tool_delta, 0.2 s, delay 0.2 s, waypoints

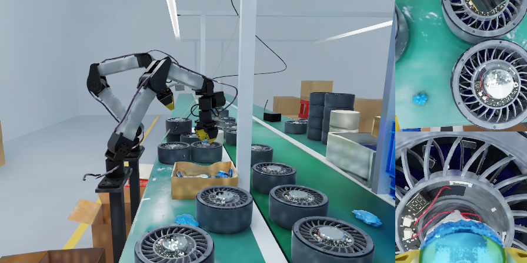R 39 277 1223, 5 100 6, 61 2 -79, 45. L -120 137 1279, 46 89 -7, 4 -10 -99, 80. Camera 369, 0 19 98, 100 0 0

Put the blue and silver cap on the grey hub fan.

R503499501498501501495 L499499507500497500501
